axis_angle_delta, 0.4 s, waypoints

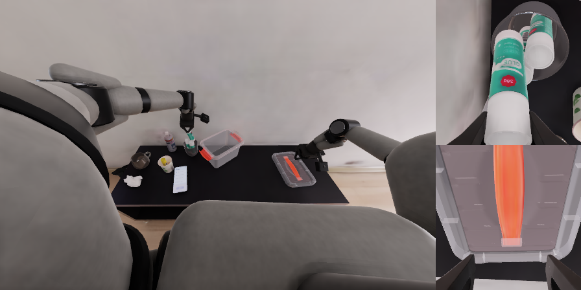R 484 -370 109, 21 3 -98, -11 99 0, 48. L 588 245 198, 16 18 -97, -97 -13 -19, 27. Base. Camera 61 60 623, 70 2 -72, 4 -100 0

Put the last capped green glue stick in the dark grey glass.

right gripper: 4.9
left position: -0.3 0.1 -1.2; rotation: -0.15 0.90 0.40 0.3; gripper: 0.0
base: 0.0 0.0 0.0
